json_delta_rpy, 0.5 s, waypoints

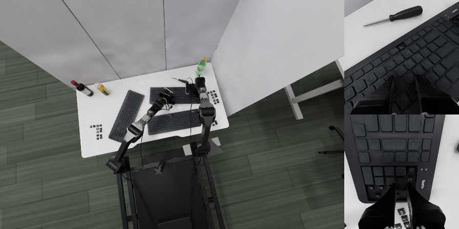R 442 -370 45, -1 0 -100, 98 -19 -1, 15. L 456 -167 25, 46 -48 -75, -72 -70 0, 32. Camera 49 -102 1230, 20 -4 -98, -19 -98 0

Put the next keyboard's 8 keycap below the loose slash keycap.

{"right": {"position": {"x": -25.0, "y": -83.1, "z": 4.7}, "rotation": {"roll": -0.7, "pitch": 0.7, "yaw": 9.7}, "grip": 0.11}, "left": {"position": {"x": -1.2, "y": 3.1, "z": -7.5}, "rotation": {"roll": 1.5, "pitch": 1.2, "yaw": -0.2}, "grip": 0.32}}
